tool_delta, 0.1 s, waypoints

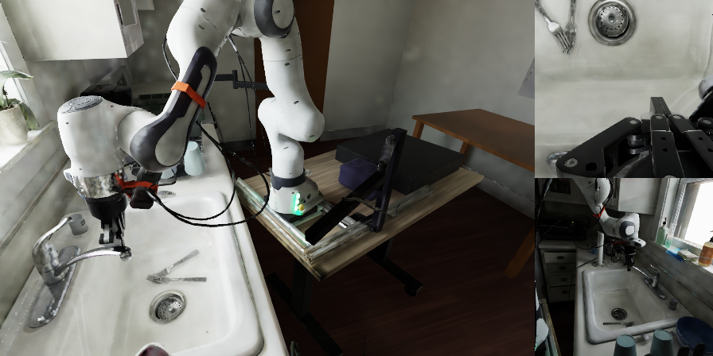R -349 473 474, -8 100 -1, 24 1 -97, 0. Camera 605, 0 51 86, 100 0 0

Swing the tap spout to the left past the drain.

R478522496499499500499
